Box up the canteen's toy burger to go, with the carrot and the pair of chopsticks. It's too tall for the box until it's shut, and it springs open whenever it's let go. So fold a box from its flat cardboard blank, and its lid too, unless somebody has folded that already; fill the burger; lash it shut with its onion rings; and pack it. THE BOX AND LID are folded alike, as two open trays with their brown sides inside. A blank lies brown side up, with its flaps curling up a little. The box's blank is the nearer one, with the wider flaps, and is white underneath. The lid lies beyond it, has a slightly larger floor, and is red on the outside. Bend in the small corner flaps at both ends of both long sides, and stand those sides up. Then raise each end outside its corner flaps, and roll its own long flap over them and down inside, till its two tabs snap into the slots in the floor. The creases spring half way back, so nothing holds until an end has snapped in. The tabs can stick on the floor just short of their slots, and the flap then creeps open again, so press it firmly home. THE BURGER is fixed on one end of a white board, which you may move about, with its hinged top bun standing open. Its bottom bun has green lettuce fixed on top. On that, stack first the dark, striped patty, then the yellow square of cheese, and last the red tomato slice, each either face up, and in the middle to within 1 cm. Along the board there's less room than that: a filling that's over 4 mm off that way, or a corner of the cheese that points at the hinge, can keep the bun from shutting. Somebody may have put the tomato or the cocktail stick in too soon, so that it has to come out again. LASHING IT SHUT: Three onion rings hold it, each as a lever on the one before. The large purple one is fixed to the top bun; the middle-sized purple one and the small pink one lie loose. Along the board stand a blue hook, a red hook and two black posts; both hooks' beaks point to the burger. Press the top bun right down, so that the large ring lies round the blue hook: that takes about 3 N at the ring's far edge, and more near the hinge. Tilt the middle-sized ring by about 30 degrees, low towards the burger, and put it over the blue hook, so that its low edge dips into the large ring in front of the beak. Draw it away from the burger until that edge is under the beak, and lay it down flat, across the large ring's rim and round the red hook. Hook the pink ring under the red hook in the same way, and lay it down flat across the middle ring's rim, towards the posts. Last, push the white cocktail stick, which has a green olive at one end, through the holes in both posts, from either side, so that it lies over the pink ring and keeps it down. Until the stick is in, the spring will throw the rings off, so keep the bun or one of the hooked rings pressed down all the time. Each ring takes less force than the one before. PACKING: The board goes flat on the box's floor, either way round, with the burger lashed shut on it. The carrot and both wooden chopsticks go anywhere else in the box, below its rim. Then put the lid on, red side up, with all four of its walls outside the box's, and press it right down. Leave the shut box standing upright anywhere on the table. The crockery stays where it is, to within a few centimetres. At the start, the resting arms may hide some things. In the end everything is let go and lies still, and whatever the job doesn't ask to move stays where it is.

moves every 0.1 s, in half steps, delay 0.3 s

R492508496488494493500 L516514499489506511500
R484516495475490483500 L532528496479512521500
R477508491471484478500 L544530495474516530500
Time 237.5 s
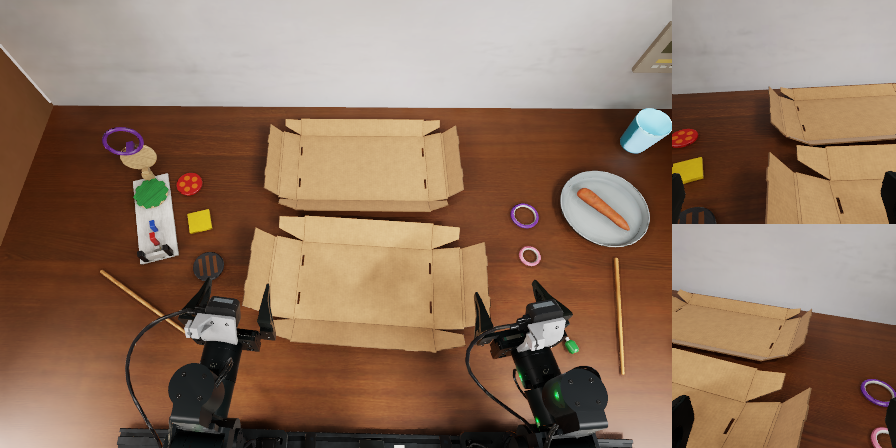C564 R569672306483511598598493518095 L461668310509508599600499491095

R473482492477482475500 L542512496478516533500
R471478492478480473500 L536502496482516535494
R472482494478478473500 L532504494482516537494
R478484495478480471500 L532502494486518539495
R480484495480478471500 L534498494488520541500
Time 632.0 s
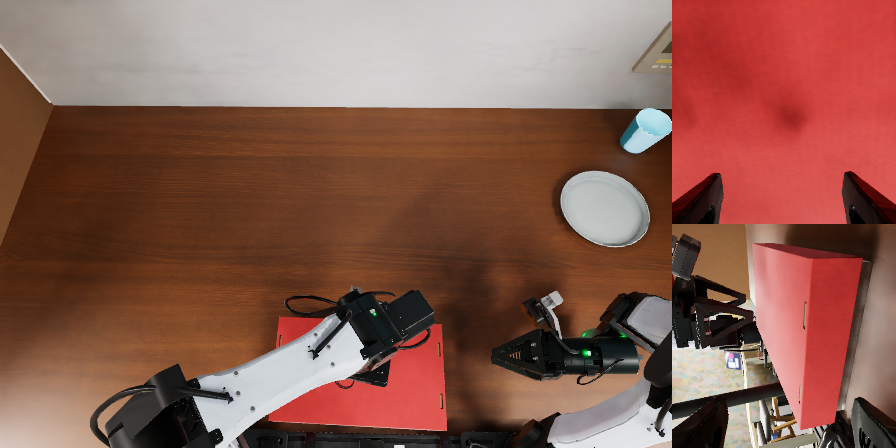C564 R565689278404529503529596498062 L508693278493600498598507482058

L501488510
L501490510
L501488510
L501488510
L500490508
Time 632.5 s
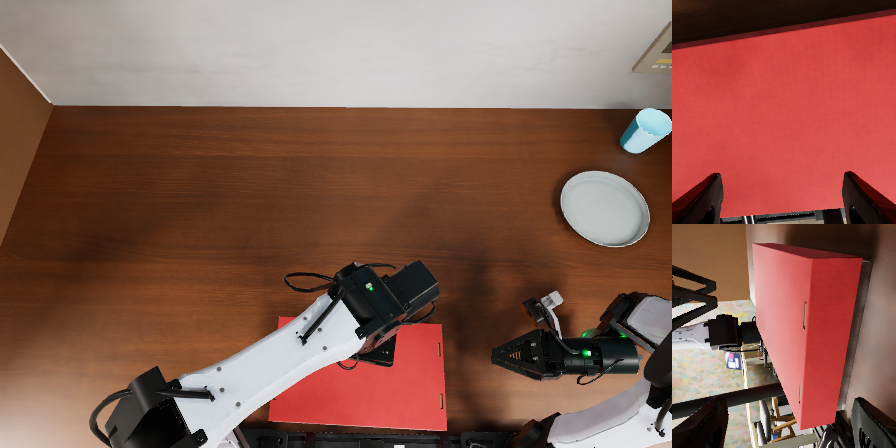C564 R565689278404529503529596498062 L509683283496600500598504483058

L500494504
hold
hold
hold
hold
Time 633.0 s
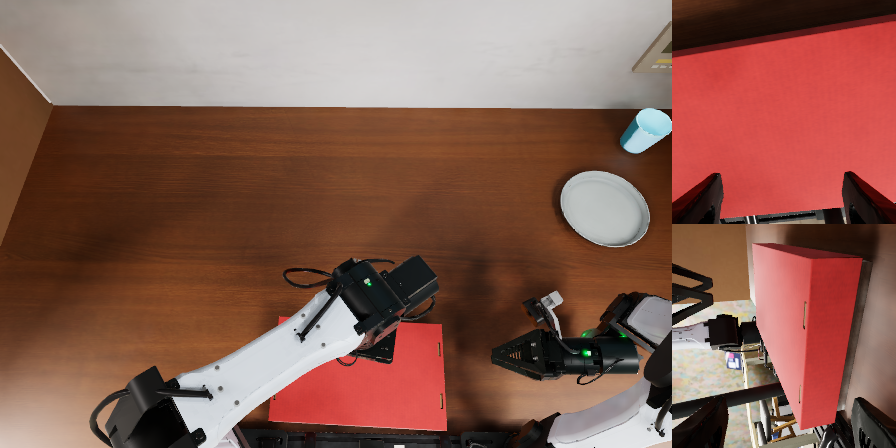C564 R565689278404529503529596498062 L509682285496600501598504482058

hold
hold
hold
hold
hold
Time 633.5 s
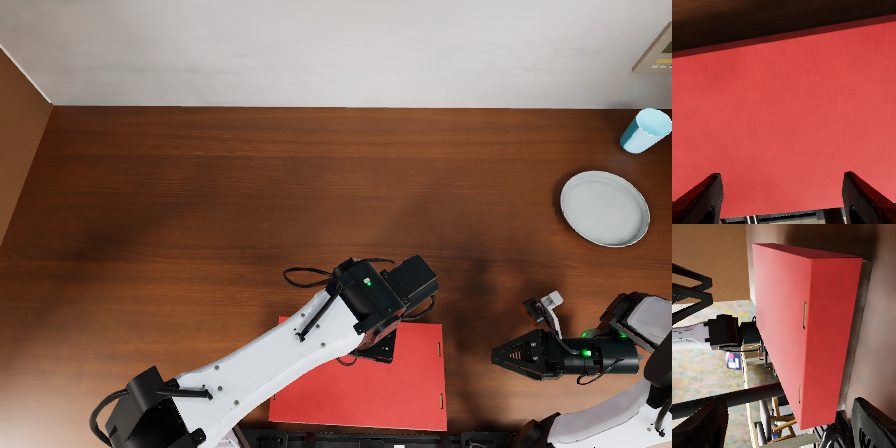C564 R565689278404529503529596498062 L509682285496600501598504482058

hold
hold
hold
hold
hold
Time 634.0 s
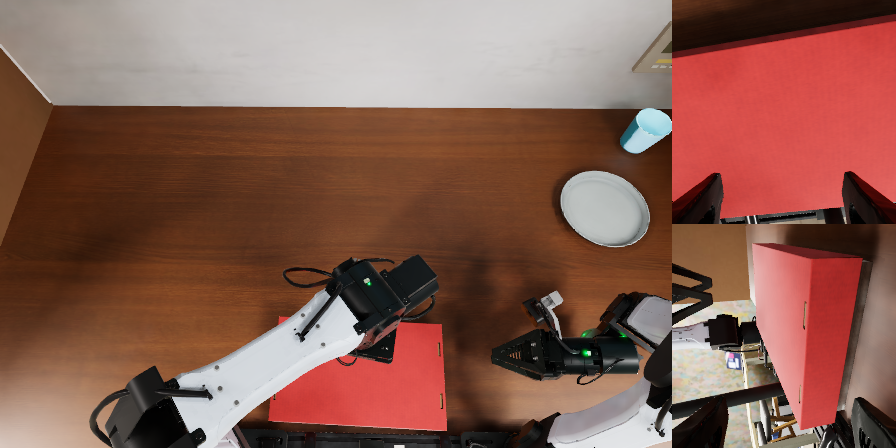C564 R565689278404529503529596498062 L509682285496600501598504482058

done
